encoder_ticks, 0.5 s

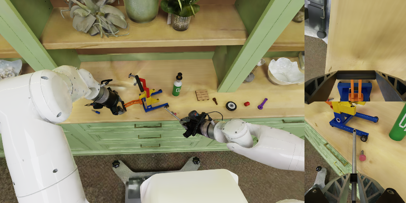R joints -19 -13 -16 -127 73 20 -12, 402 -114 42, 52 47 -71, 69 -72 3, 14. L joints -31 -77 95 -80 73 16 41, 500 186 55, 13 -41 -90, 96 29 1, 60. Camera 85 53 809, 50 -2 -87, -5 -100 0
1830,1899,1868,608,2876,2281,1917,14,1691,1173,3127,1133,2878,2235,2513,60

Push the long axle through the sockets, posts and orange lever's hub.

1695,1757,1927,506,3006,2236,1523,0,1702,1168,3116,1135,2871,2232,2509,18
